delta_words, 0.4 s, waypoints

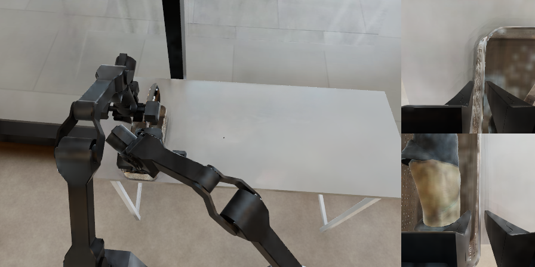R -119 863 389, 3 91 42, 100 0 -8, 16. L -202 868 526, 4 100 7, 100 -3 -8, 15. Camera 919, 1 87 49, 100 -1 0

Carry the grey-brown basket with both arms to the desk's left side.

R right 1 up 11 near 6 tipaway 0 close 1 L left 1 up 13 near 2 tipaway 0 open 1
